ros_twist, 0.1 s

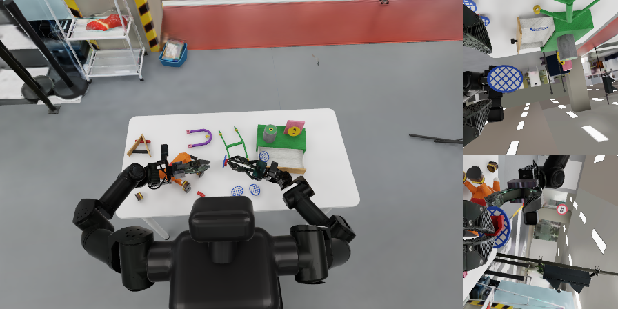R 453 -26 197, 35 93 7, 92 -36 17, 4. L 437 62 196, 18 -98 -3, -18 -6 98, 63. Camera -96 -15 1280, 47 -2 -88, -3 -100 0

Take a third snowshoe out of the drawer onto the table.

right_twist: {linear: {x: -0.008, y: 0.032, z: 0.005}, angular: {x: 0.17, y: -0.01, z: -0.02}}
right_gripper: {position: 0.000}
left_twist: {linear: {x: 0.000, y: 0.000, z: 0.000}, angular: {x: 0.00, y: 0.00, z: 0.00}}
left_gripper: {position: 0.062}
